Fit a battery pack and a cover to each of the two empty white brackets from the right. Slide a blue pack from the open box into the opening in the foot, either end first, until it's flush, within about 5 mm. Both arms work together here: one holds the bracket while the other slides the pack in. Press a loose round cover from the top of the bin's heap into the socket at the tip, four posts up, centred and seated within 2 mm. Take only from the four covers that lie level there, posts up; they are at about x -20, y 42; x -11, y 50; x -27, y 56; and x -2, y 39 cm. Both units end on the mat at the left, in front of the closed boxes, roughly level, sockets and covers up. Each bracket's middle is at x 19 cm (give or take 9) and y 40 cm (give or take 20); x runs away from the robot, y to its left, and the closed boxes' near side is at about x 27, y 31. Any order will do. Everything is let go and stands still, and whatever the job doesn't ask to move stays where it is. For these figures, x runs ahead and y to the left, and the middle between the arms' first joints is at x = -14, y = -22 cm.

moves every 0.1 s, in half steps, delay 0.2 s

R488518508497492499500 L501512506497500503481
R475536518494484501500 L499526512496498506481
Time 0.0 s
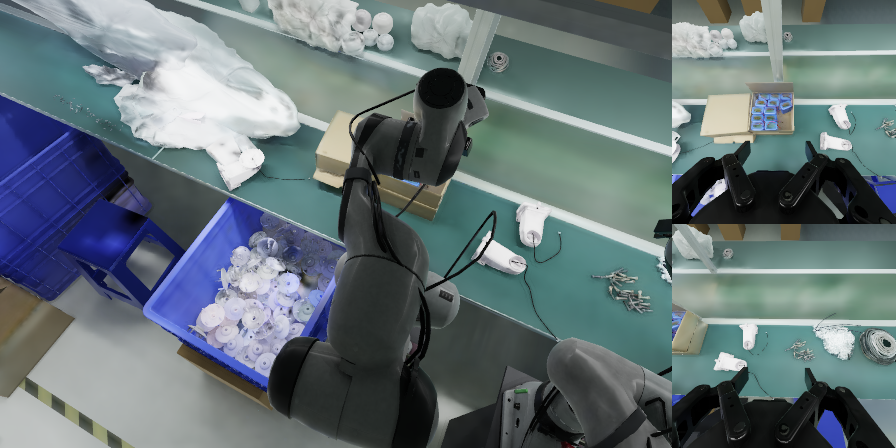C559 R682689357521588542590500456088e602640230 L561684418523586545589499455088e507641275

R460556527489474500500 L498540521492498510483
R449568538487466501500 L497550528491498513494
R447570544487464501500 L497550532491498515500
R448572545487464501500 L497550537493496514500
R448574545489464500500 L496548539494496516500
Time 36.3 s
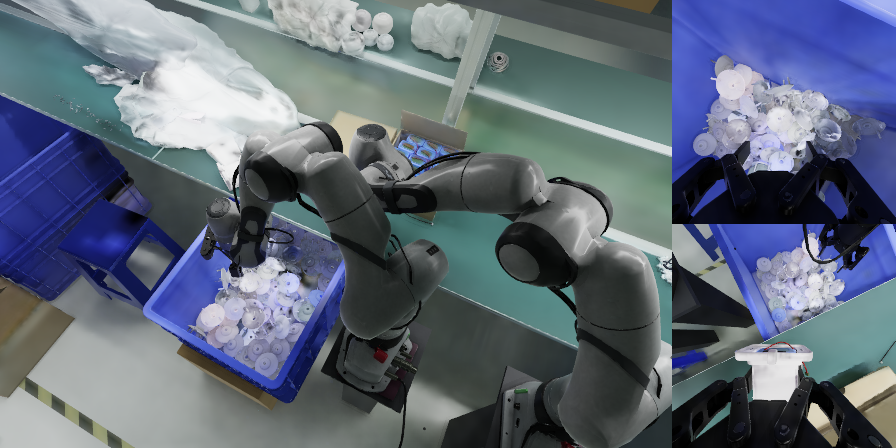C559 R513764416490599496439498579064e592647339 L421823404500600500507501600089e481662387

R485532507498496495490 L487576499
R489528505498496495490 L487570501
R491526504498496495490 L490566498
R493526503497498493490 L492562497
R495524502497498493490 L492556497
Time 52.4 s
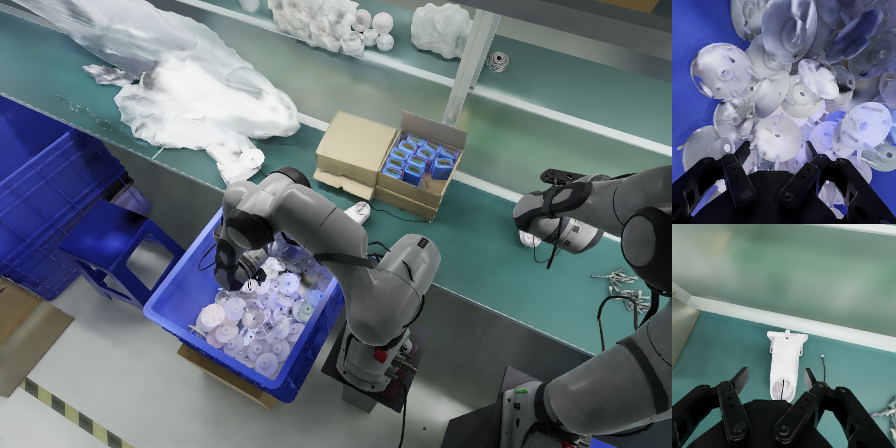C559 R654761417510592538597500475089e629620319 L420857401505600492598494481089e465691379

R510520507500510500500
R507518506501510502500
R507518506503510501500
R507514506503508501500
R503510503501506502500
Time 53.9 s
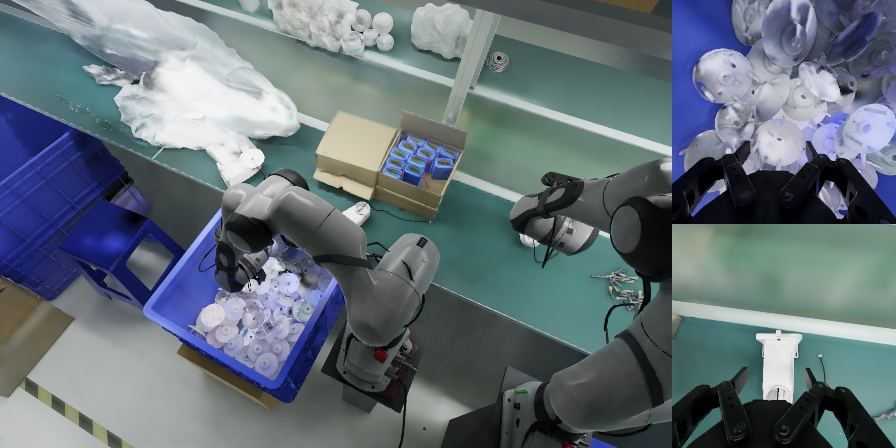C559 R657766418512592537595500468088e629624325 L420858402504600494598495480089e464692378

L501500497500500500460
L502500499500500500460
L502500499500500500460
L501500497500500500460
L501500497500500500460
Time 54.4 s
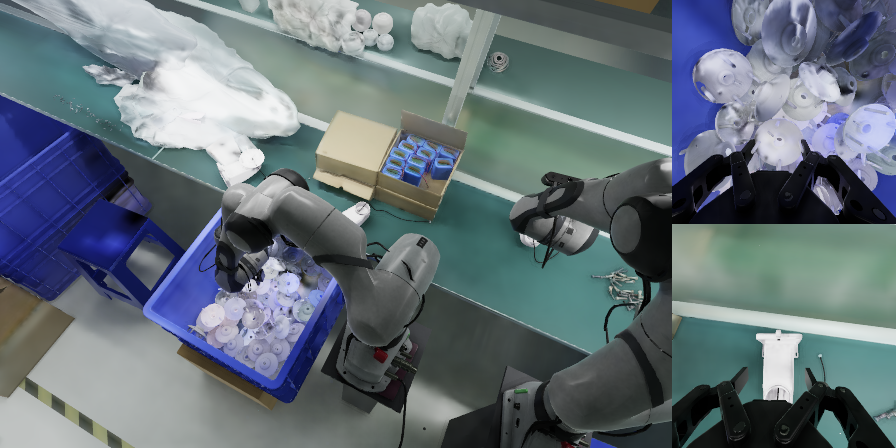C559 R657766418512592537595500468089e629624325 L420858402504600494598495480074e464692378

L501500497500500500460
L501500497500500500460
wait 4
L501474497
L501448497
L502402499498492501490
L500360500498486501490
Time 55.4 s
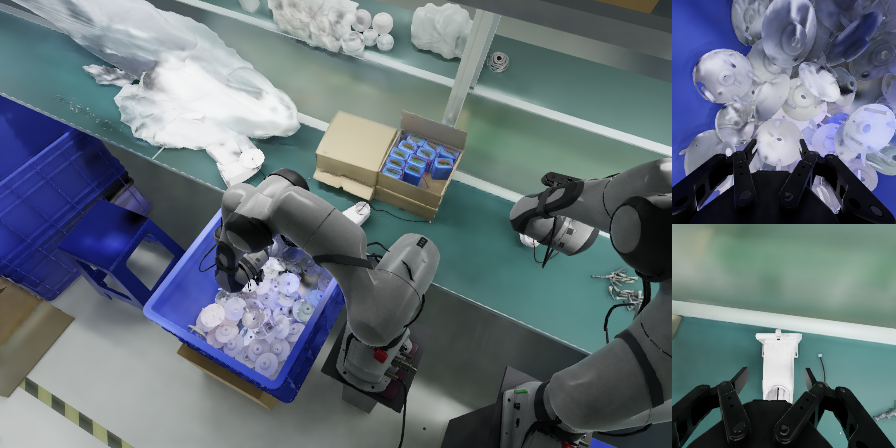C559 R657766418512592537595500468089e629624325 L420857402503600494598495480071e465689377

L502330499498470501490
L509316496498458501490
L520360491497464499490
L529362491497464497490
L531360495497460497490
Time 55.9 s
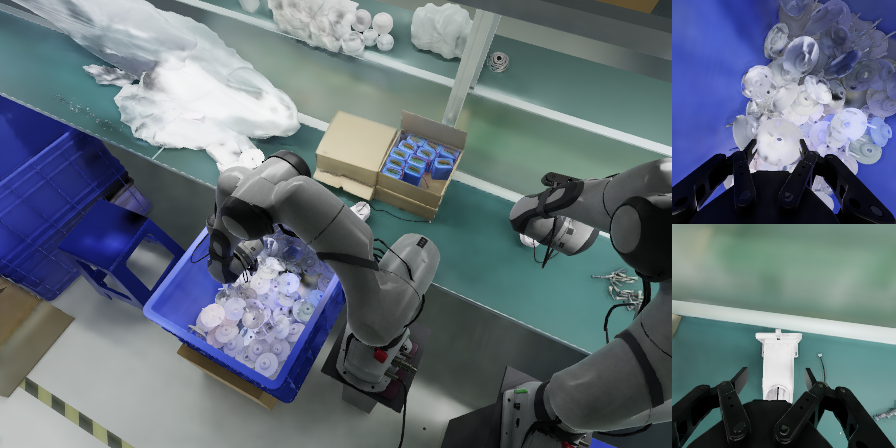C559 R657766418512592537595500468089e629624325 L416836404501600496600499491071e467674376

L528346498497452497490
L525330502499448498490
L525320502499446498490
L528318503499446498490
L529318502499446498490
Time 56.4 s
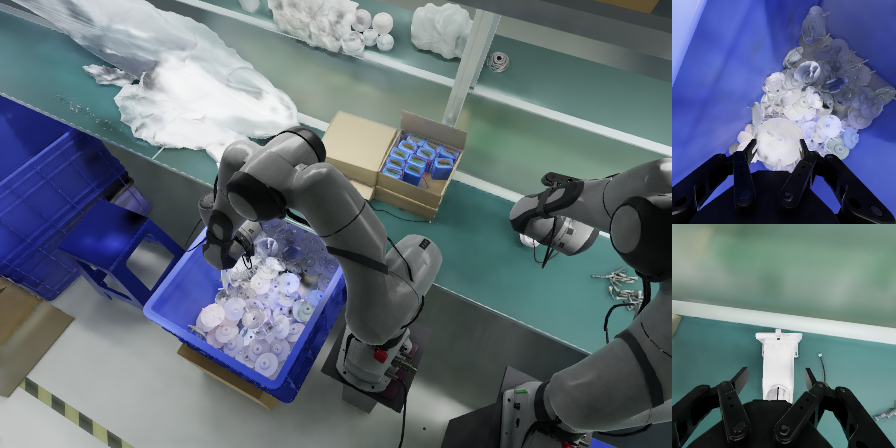C559 R657766418512592537595500468088e629624325 L417810404499600496598501518071e477651374

L530320504502446499490
L531324506502446499490
L532326507504446498490
L539332509504444498490
L547336512504442500490
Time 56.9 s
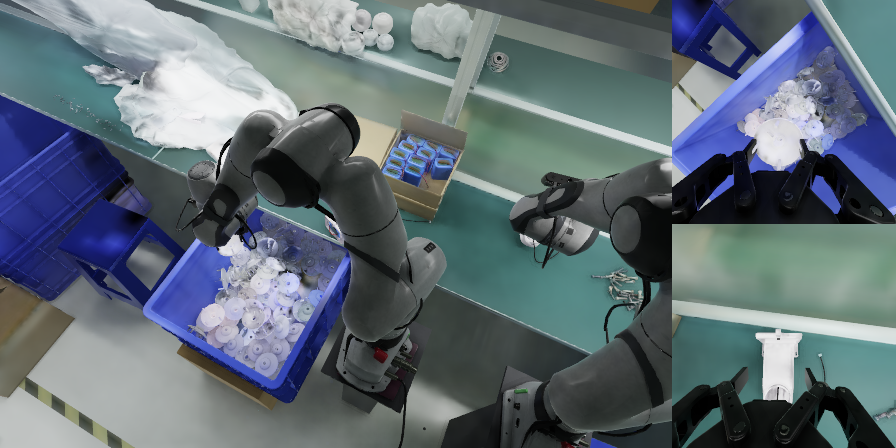C559 R657766418512592537595500468089e629624325 L418779405498600496588504547071e493632367

L566354514503442501490
L581370514501442502490
L595400516500446500490
L604422516500450500490
L596442513500458500490
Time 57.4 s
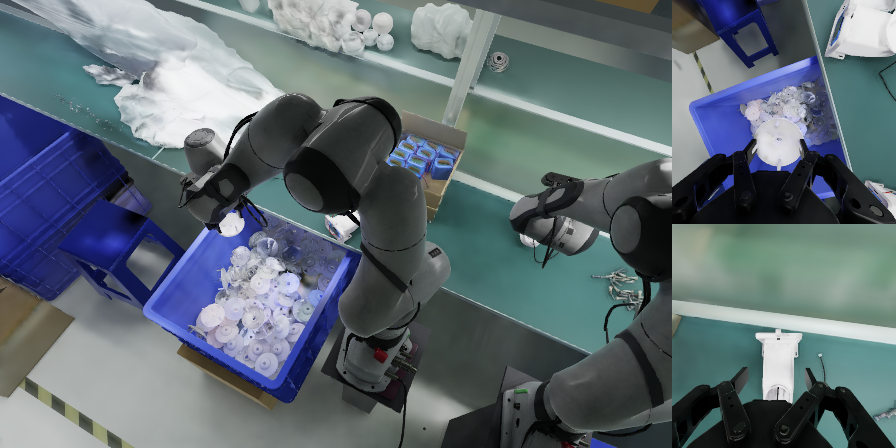C559 R657766418512592537595500468089e629624325 L424757408497600497569504572071e506621358

L595460512501462502490
L598470513501464502490
L598476513501464502490
L600478518501466502490
L601480520502466504490
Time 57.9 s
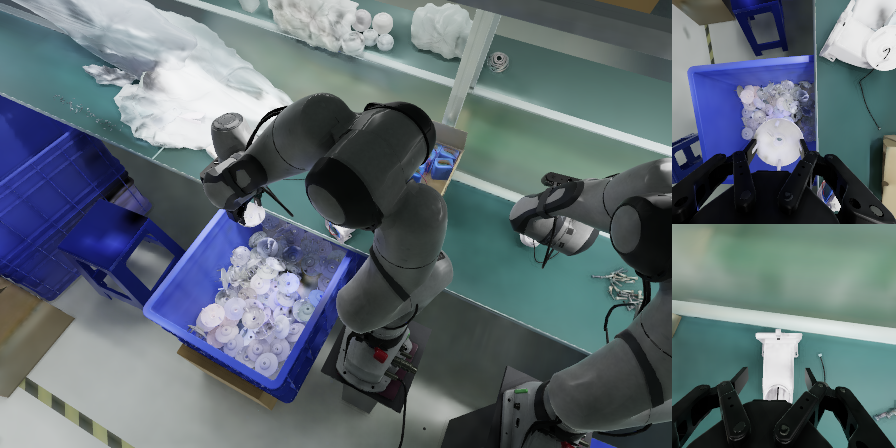C559 R657766418512592537595500468089e629624325 L443750411497600496547505588071e516615348

L598482522502466504490
L598482522502466505490
L596484522502466505490
L591484522504468505490
L592484524504468505490
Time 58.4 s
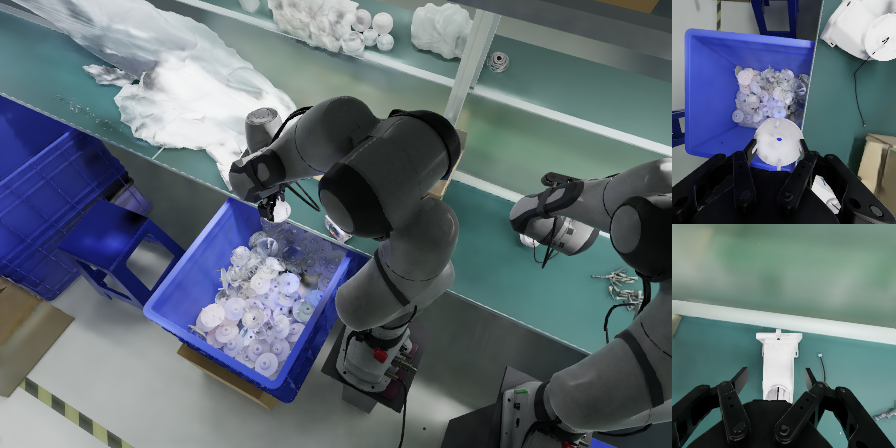C559 R657766418512592537595500468089e629624325 L461751415496600495529506596071e522614343

L592484524505466506490
L590484525505468506490
L591484527505468506490
L591484527505466506490
L587486527505466506490
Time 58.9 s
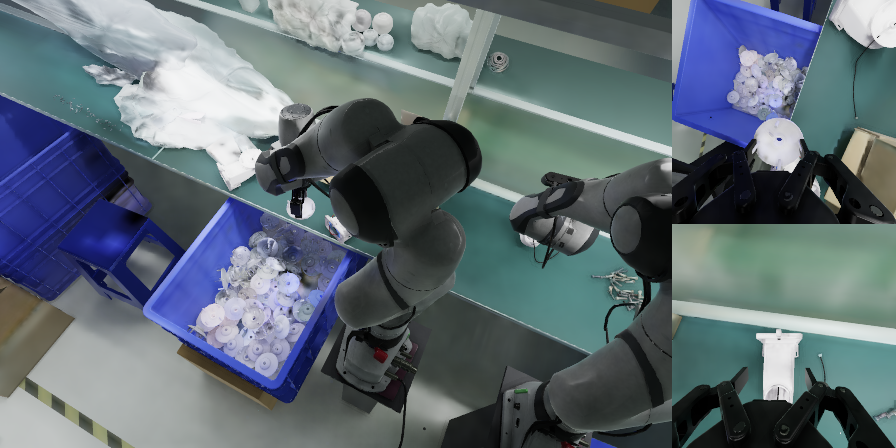C559 R657766418512592537595500468088e629623325 L479751418496600494510506599071e526613339

L589486528505466506490
L592486529505466506490
L590486529504468505490
L595486530504466505490
L596486529503466503490
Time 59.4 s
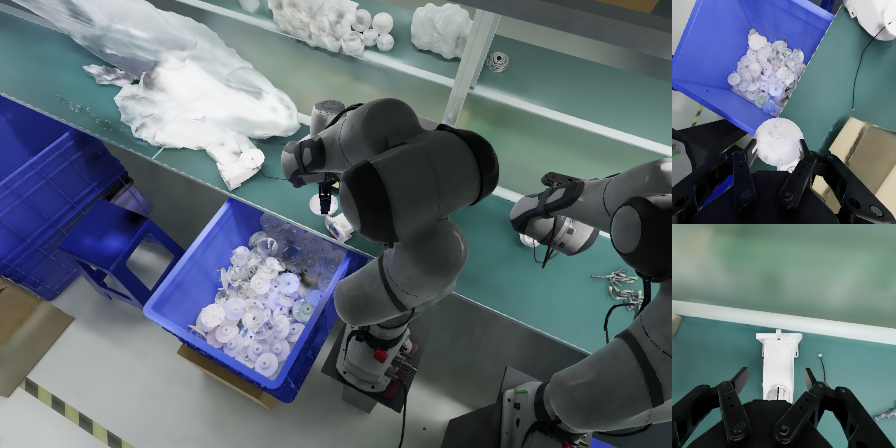C559 R657766418512592537595500468089e629623325 L494751421494600493493506600071e530612337

L596488529505466502490
L598492528503464503490
L596496527503462501490
L590498525503464501490
L568500520502472499490
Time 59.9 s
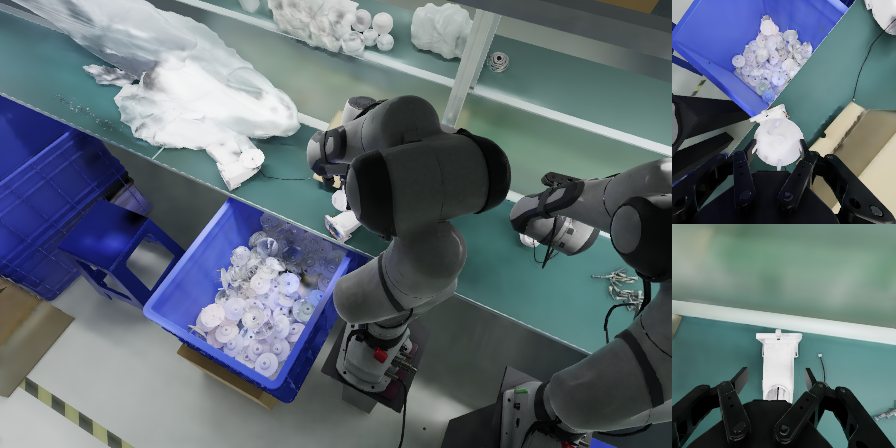C559 R657766418512592537595500468089e629623325 L511752425491599494475504597071e533612338

L548514518501480497490
L532524516501486497490
L523530518501488497490
L522530521501492497490
L520526520501494497490
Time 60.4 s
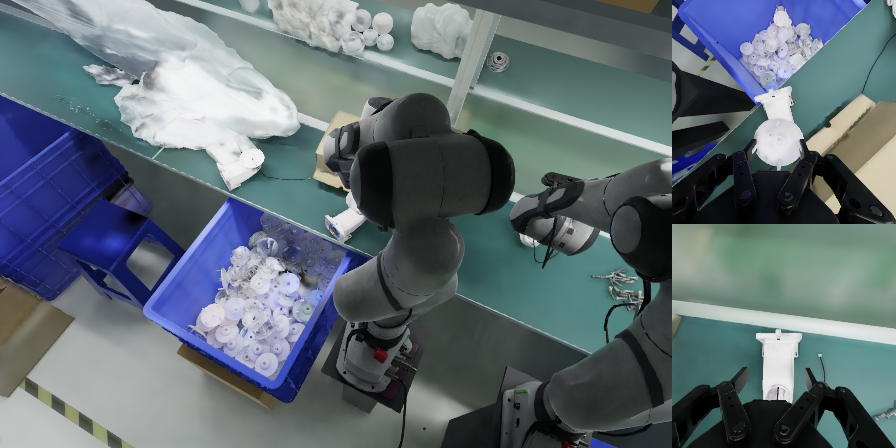C559 R657766418512592537595500468089e629623325 L520754426491599493463503593071e534613340

L518522520504494498490
L516518521504494498490
L514516522504494500490
L514514520
L514512520
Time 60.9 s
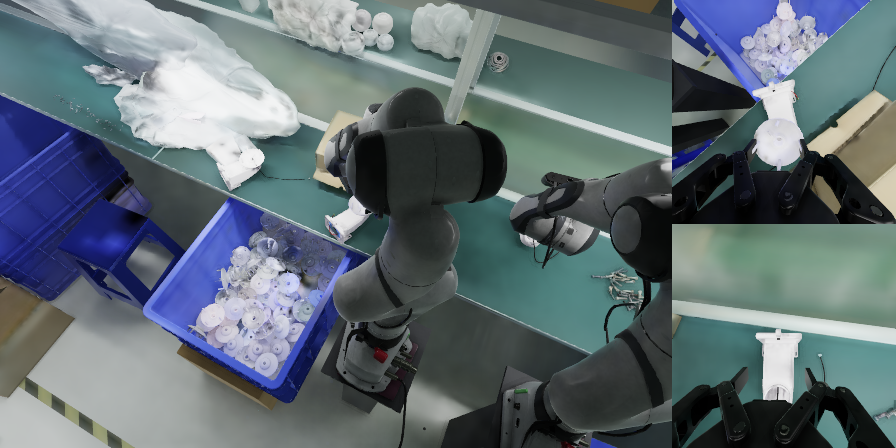C559 R657766418512592537595500468089e629623325 L522760426492599492461504592071e533613345

L511506519
L508500518
L506496519
L506494519
L506494517
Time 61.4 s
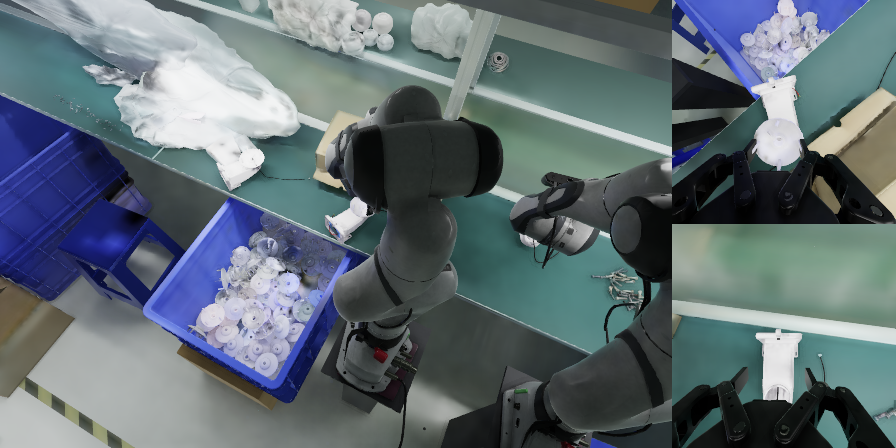C559 R657766418512592537595500468089e629623325 L523762427493599492461504592071e532614348

L504496514
L502496510
L501500506
hold
hold
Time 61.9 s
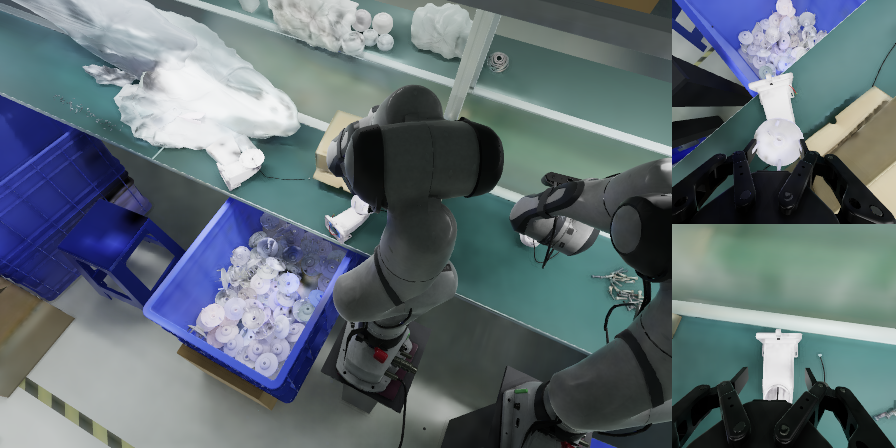C559 R657766418512592537595500468088e629623325 L524761429492600494460502591071e532614348

hold
hold
hold
hold
hold
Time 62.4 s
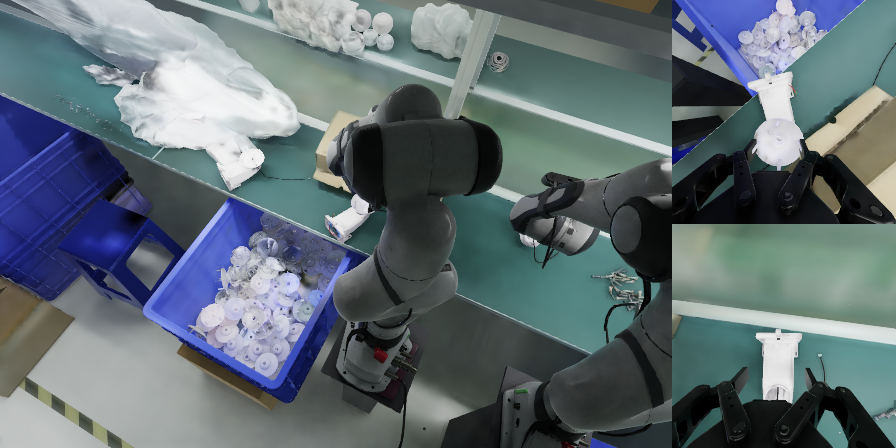C559 R657766418512592537595500468088e629623325 L524762429492599494460503591071e532614349

L497498503497490503490
L495498509496480506490
L495498513493472508490
L496500515491468509490
L499506512492478506490
L501512506493486503490
L502512499494494501490
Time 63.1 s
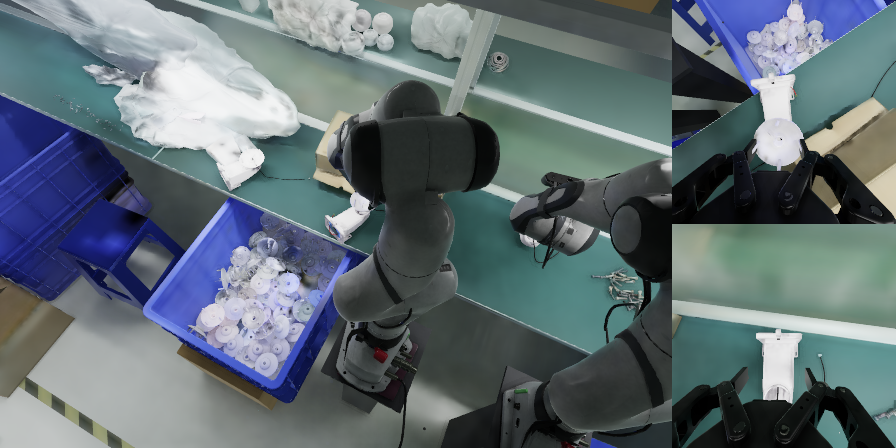C559 R657766418512592537595500468088e629623325 L523761431489599492448502585071e532614351

L500508496
L499502494
L498498495
L498496495
L498496496
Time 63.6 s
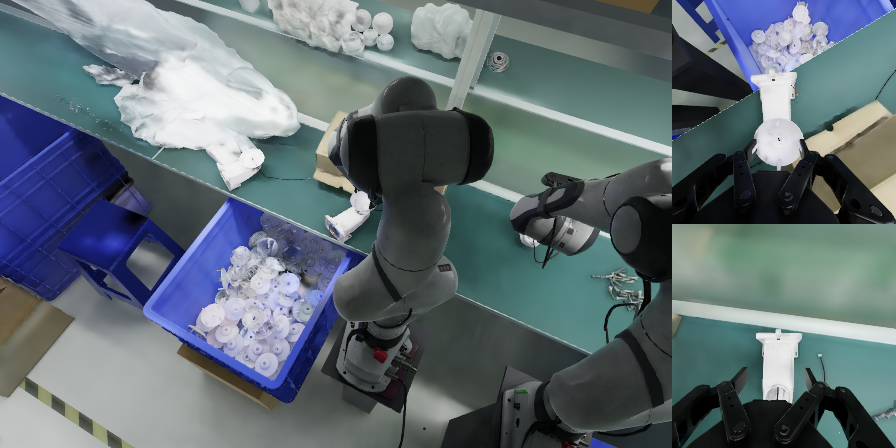C559 R657766418512592537595500468088e629623325 L524763432489599490445503583071e531615354

L498498496
hold
hold
hold
hold
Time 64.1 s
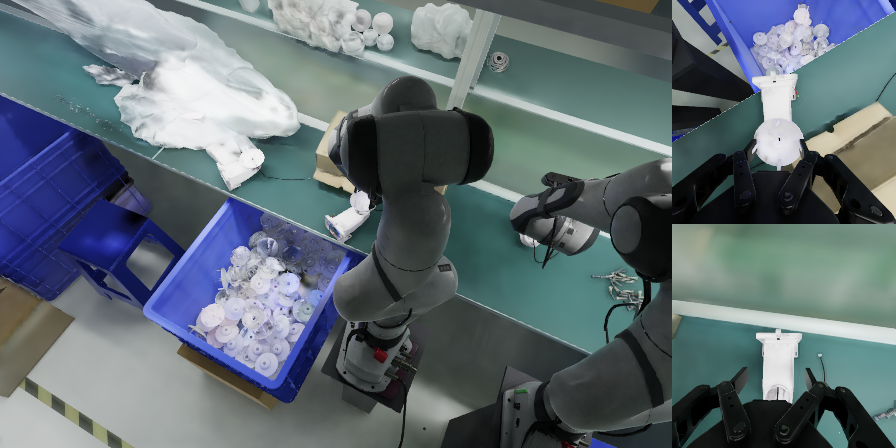C559 R657766418512592537595500468088e629623325 L523763432489599488444504583071e531615354

L500500496503500503490
L500502491505500506490
L500504489505500506490
L502506490
L503506492
L502508495
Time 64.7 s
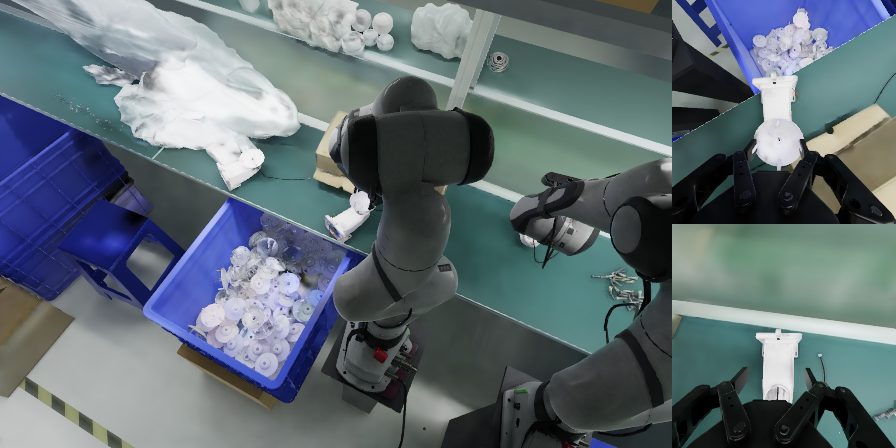C559 R657766418512592537595500468088e629623325 L523763431486598488444502583071e531615354

L503508497
L503510497
L505512498
L505514498
L506514499
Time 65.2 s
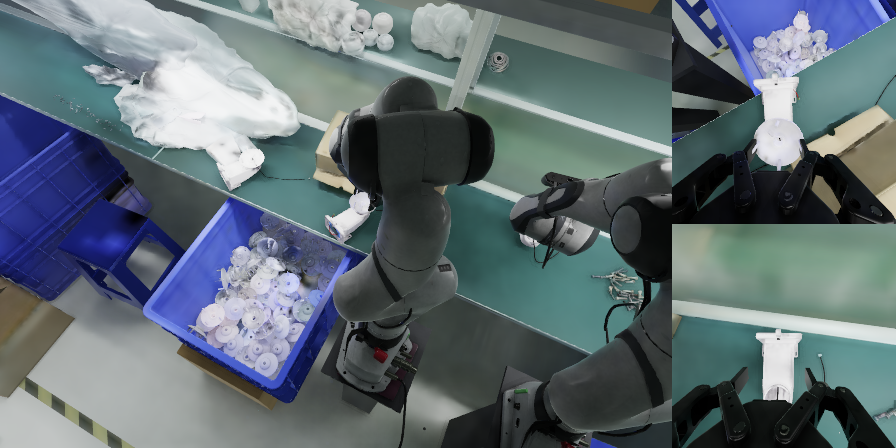C559 R657766418512592537595500468088e629623325 L523764430485598488444502583071e531615355

L508514499
L508514499
L508514499
L509516500
L509516500
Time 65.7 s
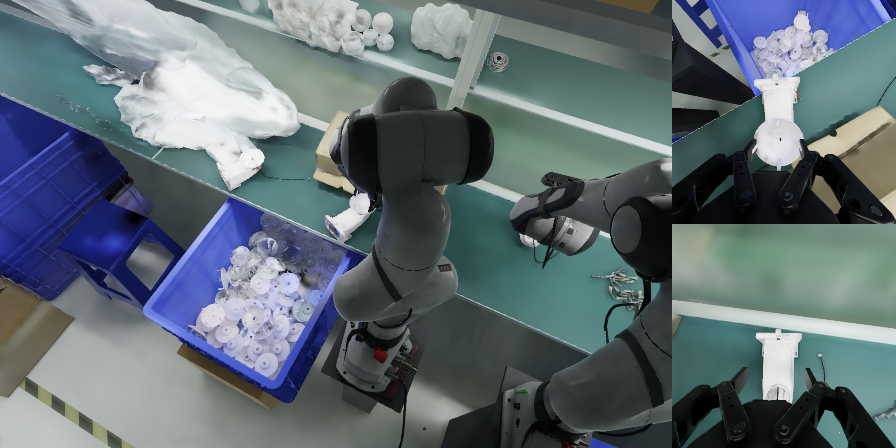C559 R657766418512592537595500468088e629623325 L523764430485598488444502583071e531615355

L507518501
L507518501
L506520499
L506522499
L505524498
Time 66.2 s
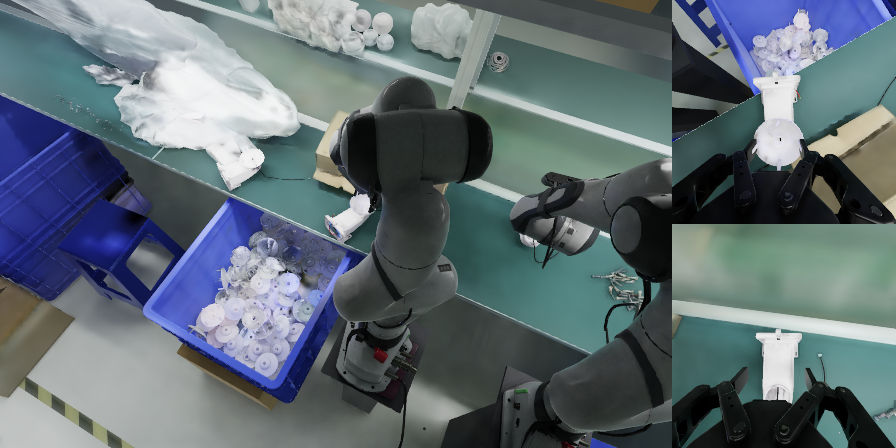C559 R657766418512592537595500468088e629623325 L523766430485598488444501583071e531616356

L505526498
L505524498
L505522498
L505520496
L505518496
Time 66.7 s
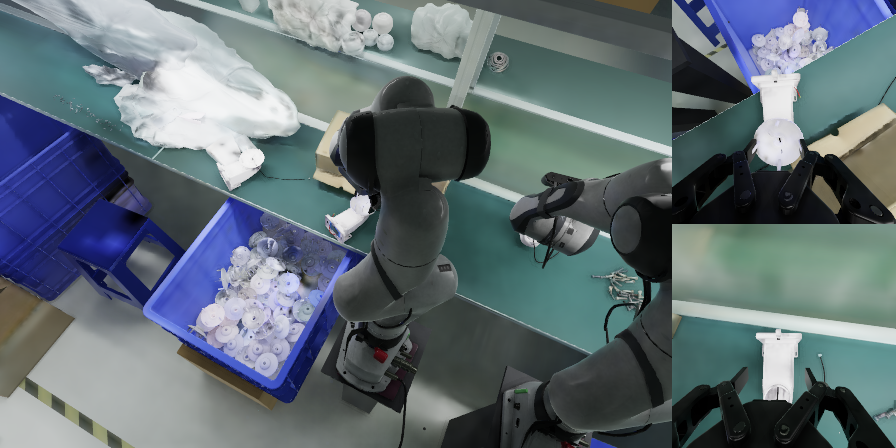C559 R657766418512592537595500468088e629623325 L524767431485598489444501583071e531616357

L505516496
L503516497
L502514495
L501510493
L499506492
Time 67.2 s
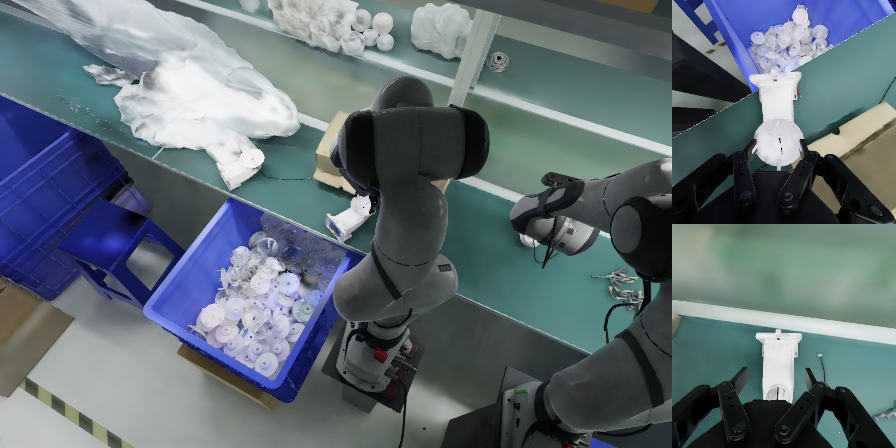C559 R657766418512592537595500468088e629623325 L524768431486599490444500583071e530616358

L497502493
L497502493
L497502493
L495494494506500489490
L492488493513500476490
L492486493512500477514
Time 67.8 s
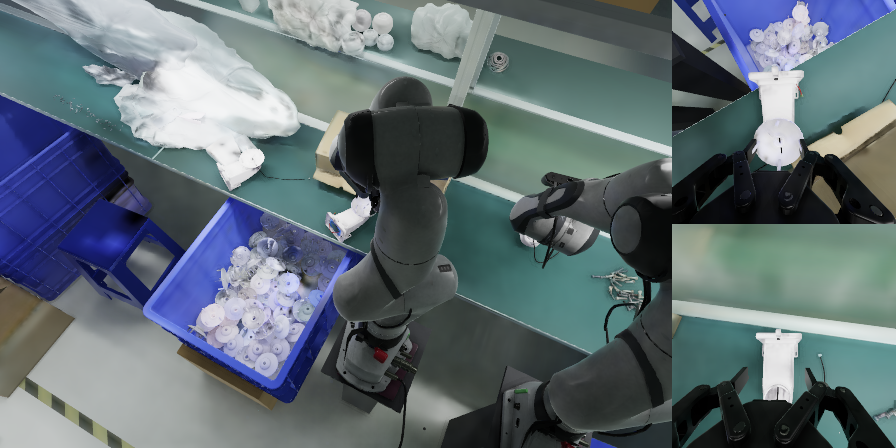C559 R657766418512592537595500468088e629623325 L525769431487599491444500583071e530616358

L490482492510502484513
L491460491506502493513
L498438495504502494507
L503418501505516496484
L508406499503528497485
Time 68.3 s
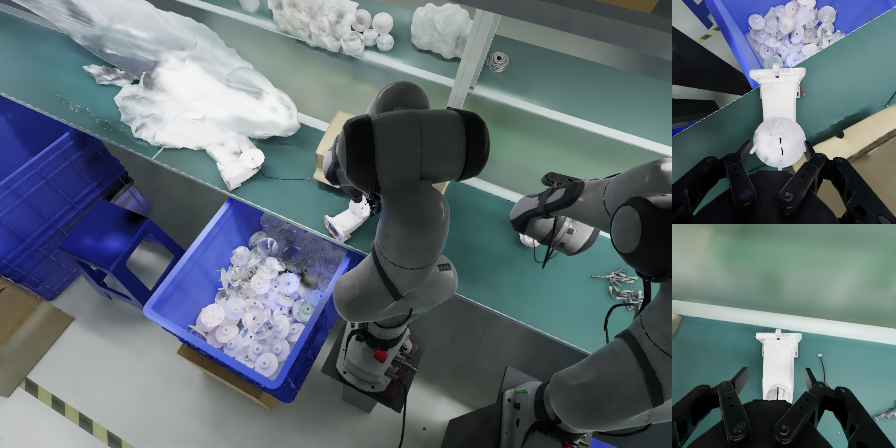C559 R657766418512592537595500468088e629623325 L523768430496600496443501582085e530615354

L513410494501540497487
L518418492500548496500
L523424492501554493500
L524426494501556493500
L524426494501556493500
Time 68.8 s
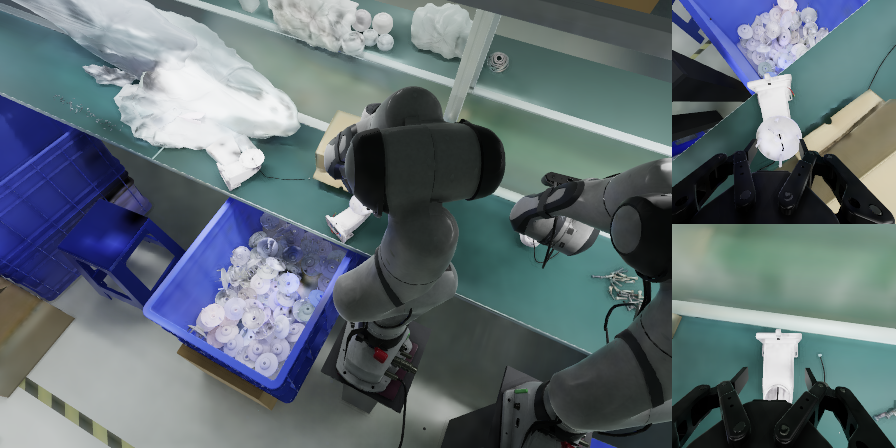C559 R657766418512592537595500468088e629623325 L524758430495600497463501593070e533613344

L524426496501556493500
L524430496503558492500
L526434495501558493500
L526440495501558493500
L529444496500556491500
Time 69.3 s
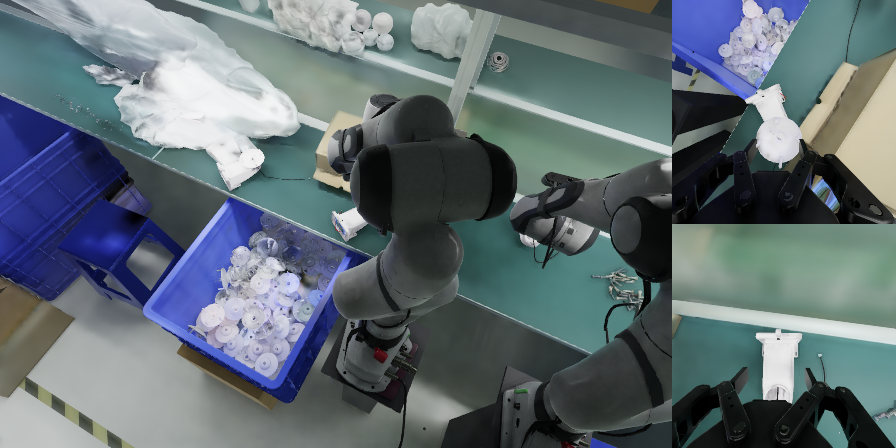C559 R657766418512592537595500468088e629623325 L526751430496600498493501600070e534612337

L532448499500556491500
L533450500500556491500
L535452504499558494500
L538452507499558494500
L540454510497558497500
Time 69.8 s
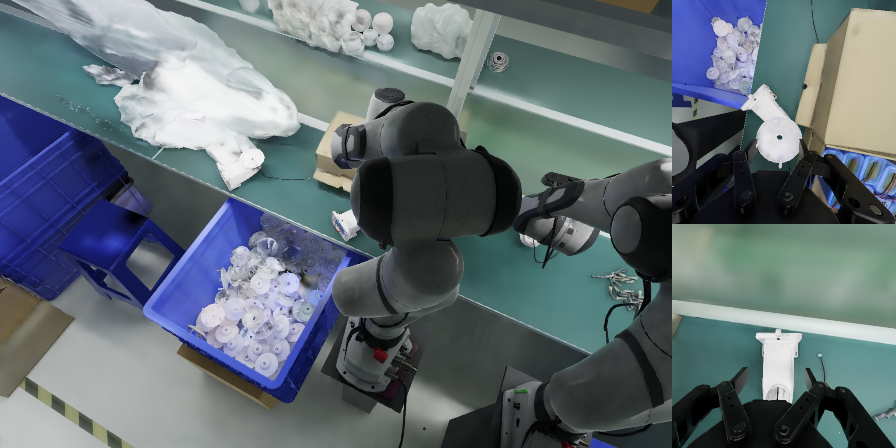C559 R657766418512592537595500468088e629623325 L529745429497600500530501595070e534612331

L540454515496556500500
L540458519495556502500
L539460522495558504500
L538466527496558506500
L539472528494560507500
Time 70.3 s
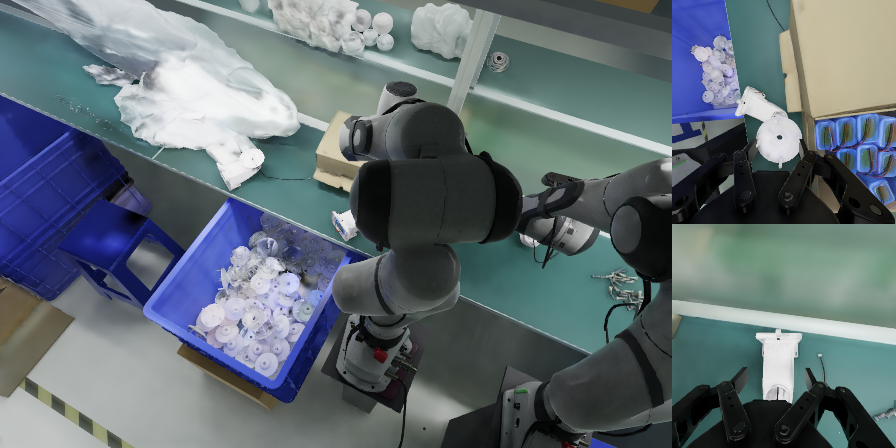C559 R657766418512592537595500468088e629623325 L535741431495600500559503580070e534612330

L543478531493560508500
L544482535493558508500
L545484537493558508500
L543486537493558508500
L543486537493558508500
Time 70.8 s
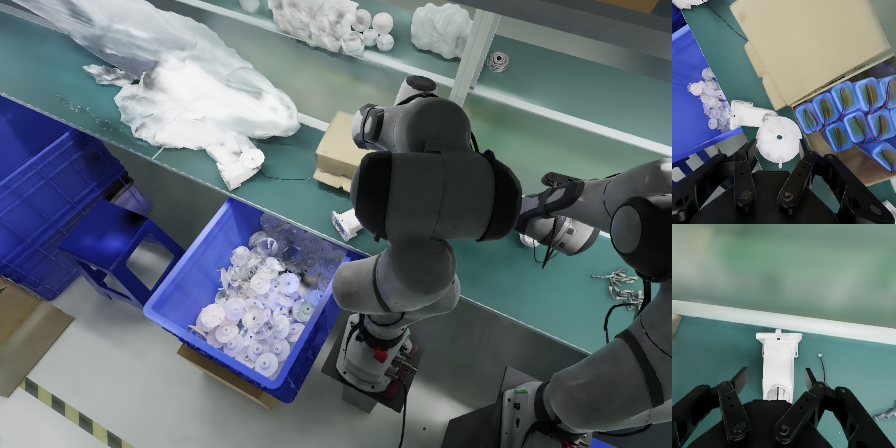C559 R657766418512592537595500468088e629623325 L541740435490600501583507556070e534612333

L543486537493558508500
L543486537493558508500
L543486537493558508500
L546490538493558508500
L555490543494558507500
